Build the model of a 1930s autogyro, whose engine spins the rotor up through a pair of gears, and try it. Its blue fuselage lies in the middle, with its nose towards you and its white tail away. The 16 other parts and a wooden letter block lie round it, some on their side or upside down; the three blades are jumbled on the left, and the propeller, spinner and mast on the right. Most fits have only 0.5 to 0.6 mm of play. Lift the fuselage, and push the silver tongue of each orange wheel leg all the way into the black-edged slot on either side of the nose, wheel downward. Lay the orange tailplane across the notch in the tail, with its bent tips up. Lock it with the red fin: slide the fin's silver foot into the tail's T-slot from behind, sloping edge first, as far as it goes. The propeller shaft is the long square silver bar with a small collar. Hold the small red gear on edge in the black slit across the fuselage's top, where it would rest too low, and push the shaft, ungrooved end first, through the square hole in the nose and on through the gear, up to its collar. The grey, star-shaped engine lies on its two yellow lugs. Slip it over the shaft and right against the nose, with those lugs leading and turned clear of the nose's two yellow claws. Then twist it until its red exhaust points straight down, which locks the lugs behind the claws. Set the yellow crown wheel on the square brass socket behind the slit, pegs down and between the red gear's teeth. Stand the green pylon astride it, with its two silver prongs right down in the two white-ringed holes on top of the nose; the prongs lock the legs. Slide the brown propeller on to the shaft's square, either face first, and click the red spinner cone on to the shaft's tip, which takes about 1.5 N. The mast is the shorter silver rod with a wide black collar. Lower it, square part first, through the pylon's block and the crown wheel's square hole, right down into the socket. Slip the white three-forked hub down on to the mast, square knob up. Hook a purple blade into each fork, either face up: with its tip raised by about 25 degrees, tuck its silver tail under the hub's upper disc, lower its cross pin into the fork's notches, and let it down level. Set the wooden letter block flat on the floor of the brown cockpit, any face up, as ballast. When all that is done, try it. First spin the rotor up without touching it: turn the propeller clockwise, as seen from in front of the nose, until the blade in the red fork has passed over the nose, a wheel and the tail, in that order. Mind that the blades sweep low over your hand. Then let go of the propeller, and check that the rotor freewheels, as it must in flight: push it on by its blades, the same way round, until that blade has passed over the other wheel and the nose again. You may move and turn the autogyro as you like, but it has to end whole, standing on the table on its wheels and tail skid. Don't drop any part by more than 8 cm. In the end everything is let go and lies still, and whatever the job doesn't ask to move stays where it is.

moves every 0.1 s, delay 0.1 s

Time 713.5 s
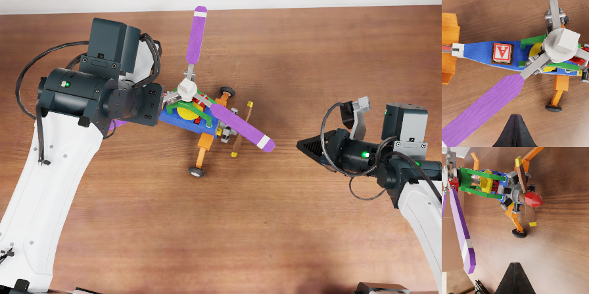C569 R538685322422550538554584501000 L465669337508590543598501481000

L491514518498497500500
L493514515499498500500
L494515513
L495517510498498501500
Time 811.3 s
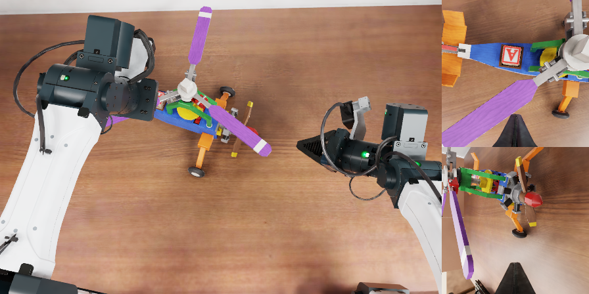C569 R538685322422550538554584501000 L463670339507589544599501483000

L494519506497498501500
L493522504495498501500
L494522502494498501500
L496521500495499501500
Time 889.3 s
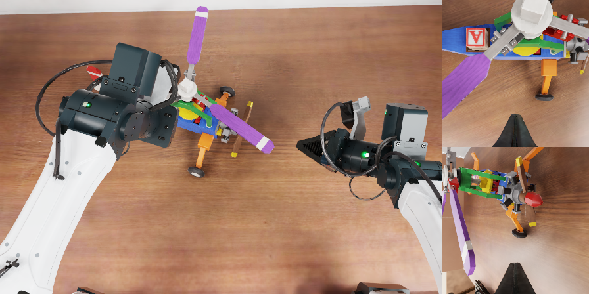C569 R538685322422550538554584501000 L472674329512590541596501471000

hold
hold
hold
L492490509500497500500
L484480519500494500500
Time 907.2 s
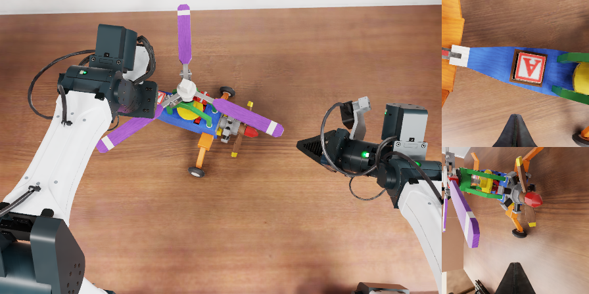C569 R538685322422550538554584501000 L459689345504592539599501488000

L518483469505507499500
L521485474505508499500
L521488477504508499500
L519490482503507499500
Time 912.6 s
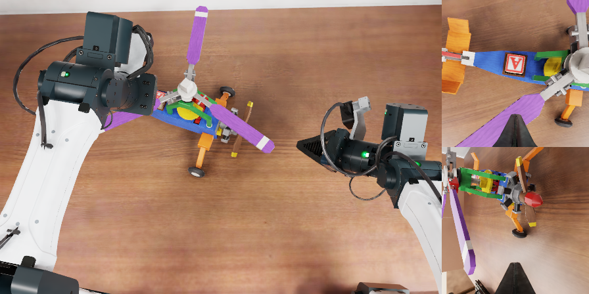C569 R538685322422550538554584501000 L462671342506589546599501485000

L497516499496500500500
L498509499
L499503500
hold
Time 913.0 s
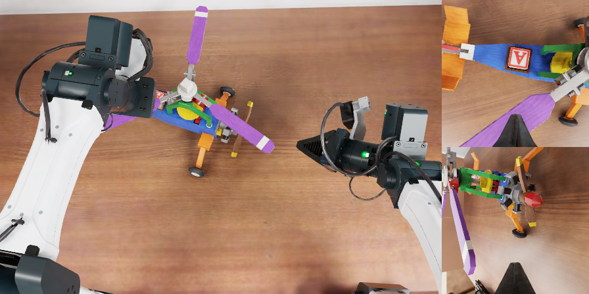C569 R538685322422550538554584501000 L461675341505590543599501486000

hold
hold
L499490510500500500500
L496480520500498500500
L496492523
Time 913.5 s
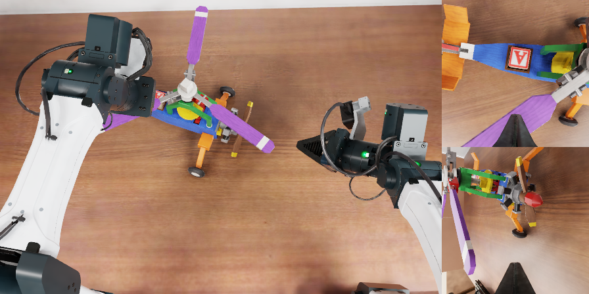C569 R538685322422550538554584501000 L461675342505591541599501486000

L497507521503499500500
L499520511
L499529503
L500529494
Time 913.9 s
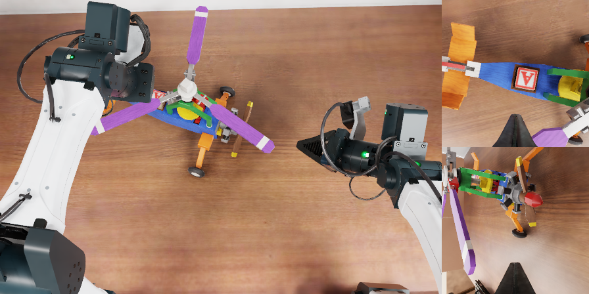C569 R538685322422550538554584501000 L460678349505590544599501488000

L501524491
L504513481500502500500
L506500473501503500500
L511490468503505500500
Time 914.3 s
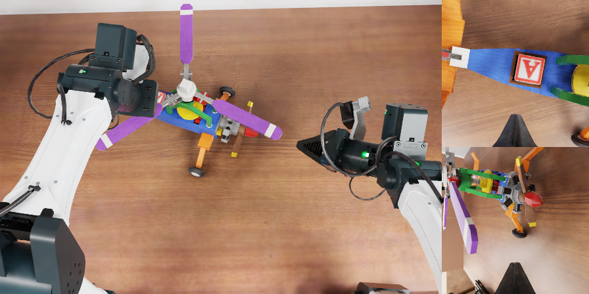C569 R538685322422550538554584501000 L459690344504592538599501488000

L518484469505507500500
L522486473504508500500
L521489476503508500500
L518491481503507500500
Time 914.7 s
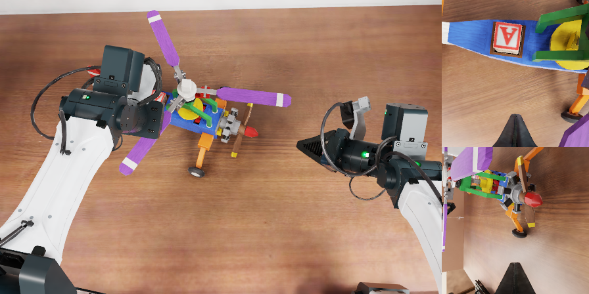C569 R538685322422550538554584501000 L465688335507591540598501481000

L516491484503506500500
L516490487503506500500
L516490488503506500500
L513480490503505500500
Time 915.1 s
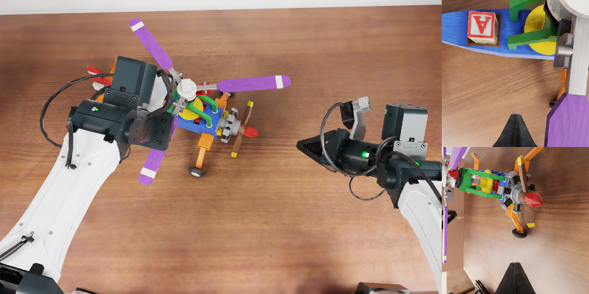C569 R538685322422550538554584501000 L469688331509591540597501476000

L509471491502504500500
L506459495503502500500
L506447503507502498500
L506456505507501498500
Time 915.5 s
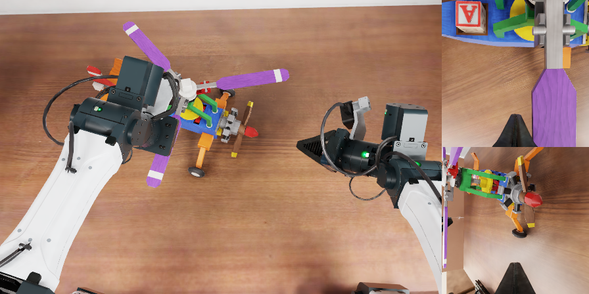C569 R538685322422550538554584501000 L471683328509593536596501473000

L505470503506501499500
L504481501505501499500
L504484500504501499500
L504484500504501499500
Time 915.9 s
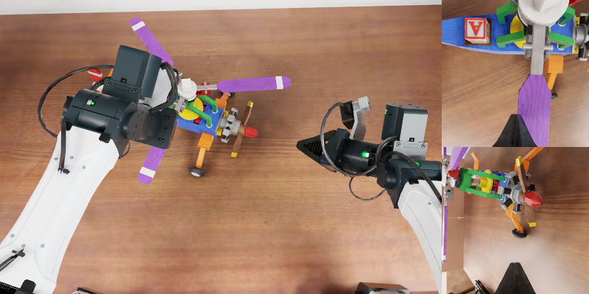C569 R538685322422550538554584501000 L471678329510592538596501473000

L504484500504501499500
L503485500504501499500
L501488500503500499500
L500493500
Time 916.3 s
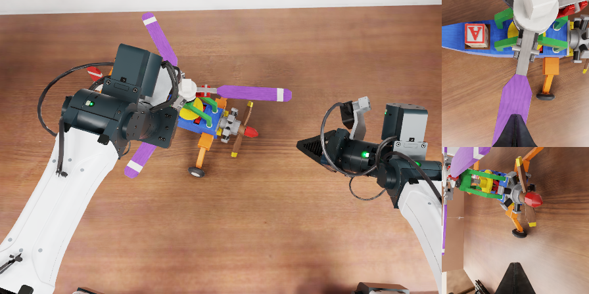C569 R538685322422550538554584501000 L472675329511591541596501472000

L500498500
hold
hold
hold
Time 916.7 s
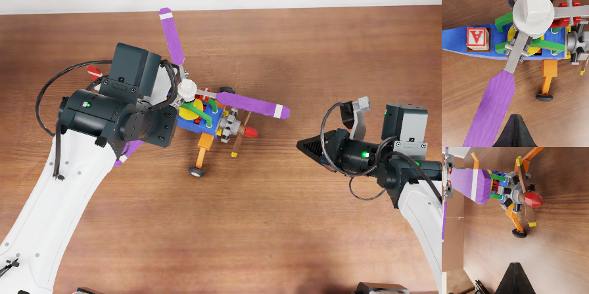C569 R538685322422550538554584501000 L472674329512590541596501472000

hold
hold
hold
hold
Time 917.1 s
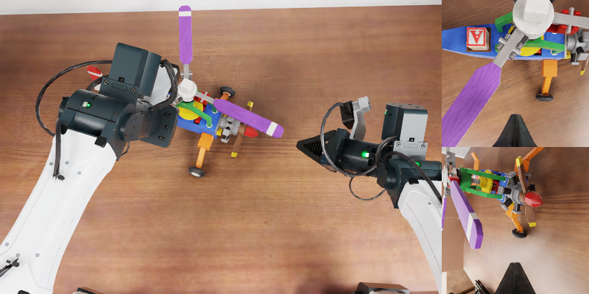C569 R538685322422550538554584501000 L472674329512590541596501472000

hold
hold
hold
hold
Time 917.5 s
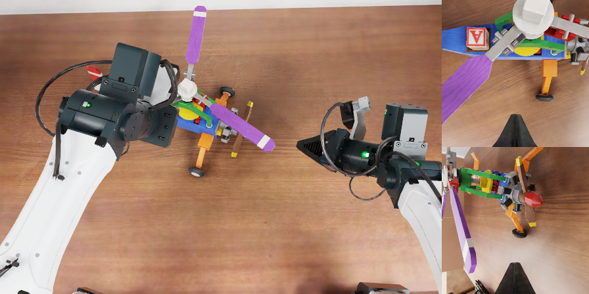C569 R538685322422550538554584501000 L472674329512590541596501472000

hold
hold
hold
L489490504497497501500
L477480507493493502500
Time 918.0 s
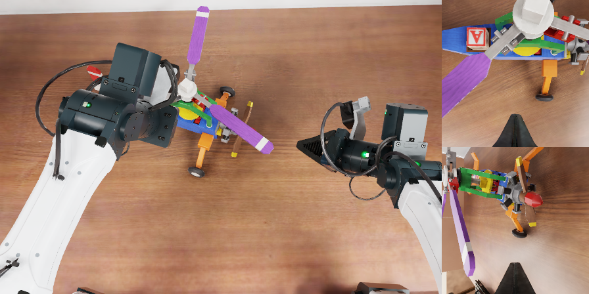C569 R538685322422550538554584501000 L472674327511592539596501472000

L472484516493491502500
L472498519494490502500
L476511514492492502500
L483510510494494501500
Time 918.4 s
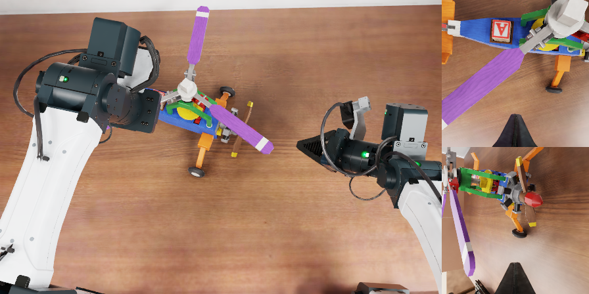C569 R538685322422550538554584501000 L464669330506594534598501480000

L487510509496496501500
L489510508497497501500
L490512507497497501500
L490513507496497501500
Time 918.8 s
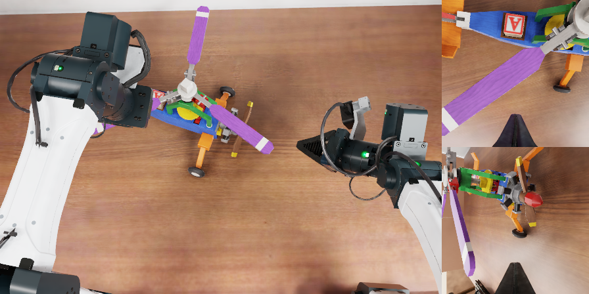C569 R538685322422550538554584501000 L460671332504595530599501485000

L491513506496497501500
L490514506496497501500
L490514506497497501500
L492512505497497501500
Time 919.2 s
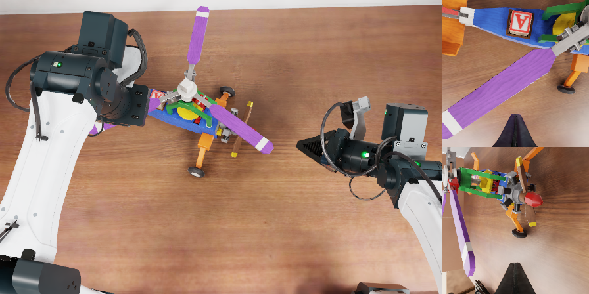C569 R538685322422550538554584501000 L459673332503596529599501486000

L494512505497498500500
L495512504497499500500
L495511504
L496510504
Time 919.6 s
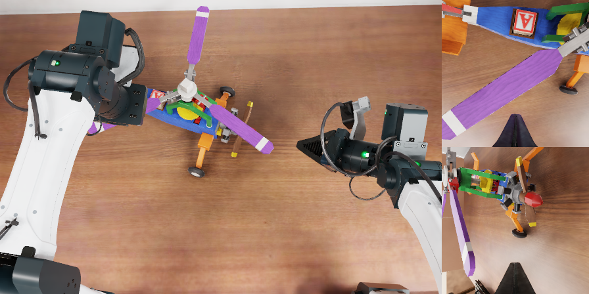C569 R538685322422550538554584501000 L458673332503596528599501488000

L496510504
L497508503
L498505502
L499503500
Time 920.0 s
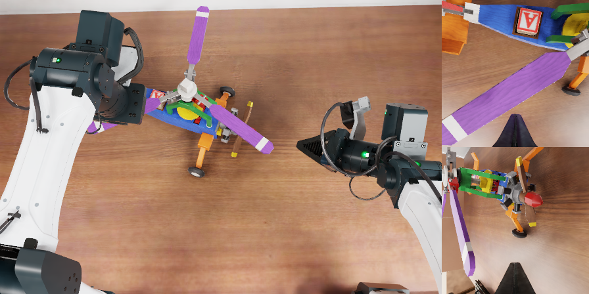C569 R538685322422550538554584501000 L457675333502596526599501489000

L500502500
L500502499
L500502499
L500502499
L500502499
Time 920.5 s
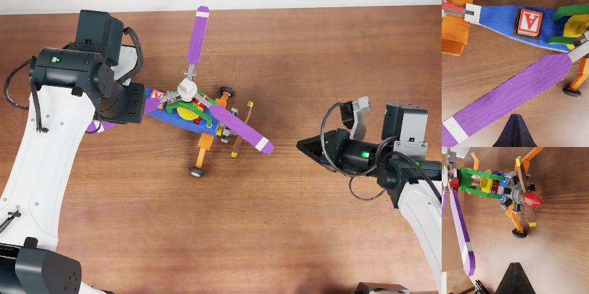C569 R538685322422550538554584501000 L457675334502596527599501489000

hold
hold
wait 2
L495488514500498500500
L490476528500496500500
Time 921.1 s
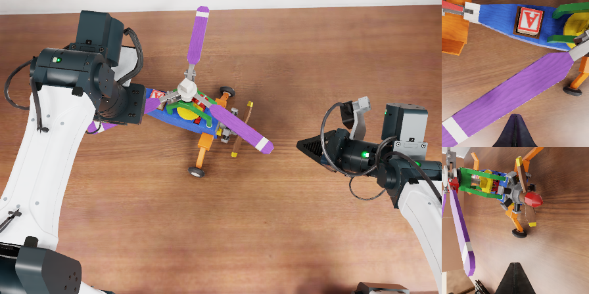C569 R538685322422550538554584501000 L456676333502597525599501489000

L489488536502495500500
L492505533505496500500
L496512520503497500500
L497517510
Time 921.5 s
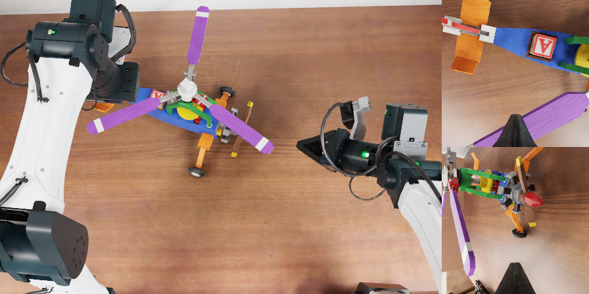C569 R538685322422550538554584501000 L453676345501596527600501493000

L498523503
L499525496
L501523490
L504510481501501500500
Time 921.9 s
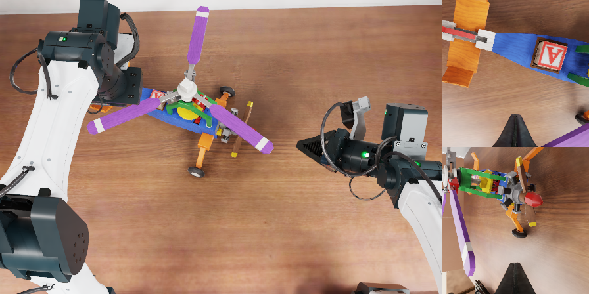C569 R538685322422550538554584501000 L453685345500597525600501493000

L507495473503502500500
L513483469505504500500
L518481469506506499500
L524485469505508499500
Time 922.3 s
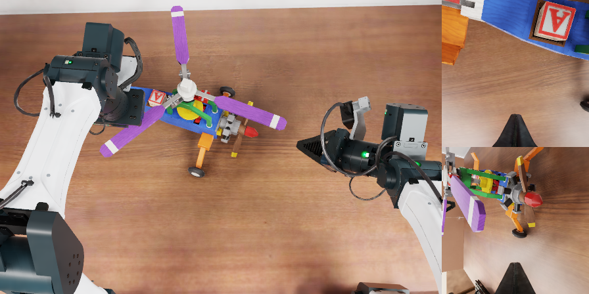C569 R538685322422550538554584501000 L455689335501597523600501490000

L526489470503509500500
L524489476503508499500
L520489482504507499500
L517490486504506499500
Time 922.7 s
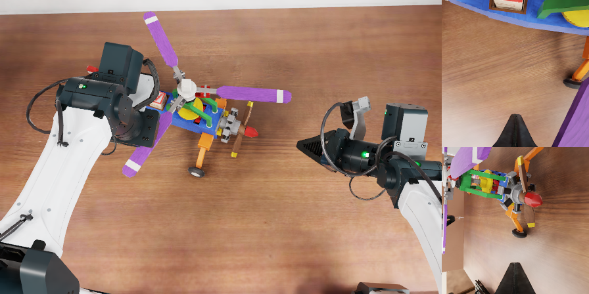C569 R538685322422550538554584501000 L461688327503597523598501482000

L518490488503506499500
L518490489503506499500
L518490489503506499500
L516481490503506499500
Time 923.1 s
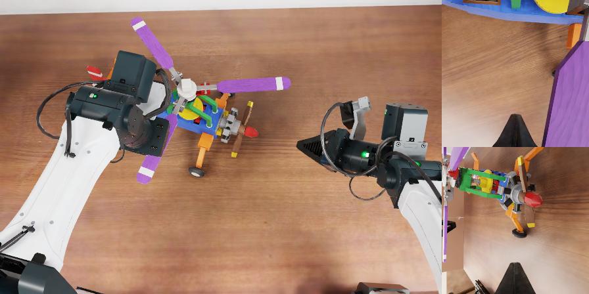C569 R538685322422550538554584501000 L467688323505597523597501475000

L514471491503505499500
L509459495504503499500
L508447503507502498500
L506456505508501498500
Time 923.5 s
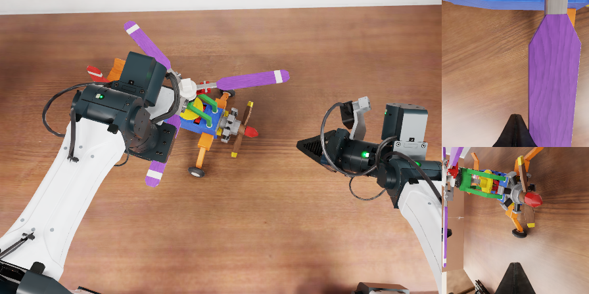C569 R538685322422550538554584501000 L469682320505598520596501472000

L506471504507501498500
L504483501504501499500
L504485500504500499500
L504484501504500499500
